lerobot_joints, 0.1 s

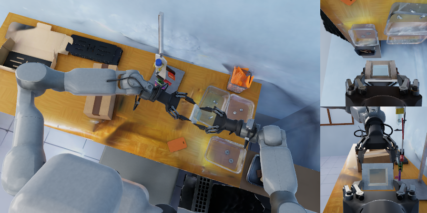R joints 52 15 -116 83 79 26 -71, 424 -239 217, 6 94 -34, 100 -7 -1, 74. L joints -20 -62 70 -93 111 -6 -26, 426 -215 244, -6 -92 -39, 100 -6 -1, 74. Camera 123 -169 1282, 26 9 -96, 31 -95 0
{"right_j1.pos": 51.7, "right_j2.pos": 15.1, "right_j3.pos": -116.0, "right_j4.pos": 83.2, "right_j5.pos": 78.8, "right_j6.pos": 26.5, "right_j7.pos": -71.2, "right_grip.pos": 83, "left_j1.pos": -19.9, "left_j2.pos": -62.2, "left_j3.pos": 70.4, "left_j4.pos": -93.0, "left_j5.pos": 110.9, "left_j6.pos": -6.1, "left_j7.pos": -26.2, "left_grip.pos": 83}

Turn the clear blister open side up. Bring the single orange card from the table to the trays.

{"right_j1.pos": 51.7, "right_j2.pos": 15.1, "right_j3.pos": -116.0, "right_j4.pos": 83.2, "right_j5.pos": 78.8, "right_j6.pos": 26.5, "right_j7.pos": -71.2, "right_grip.pos": 43, "left_j1.pos": -19.9, "left_j2.pos": -62.2, "left_j3.pos": 70.4, "left_j4.pos": -93.0, "left_j5.pos": 110.9, "left_j6.pos": -6.1, "left_j7.pos": -26.2, "left_grip.pos": 37}
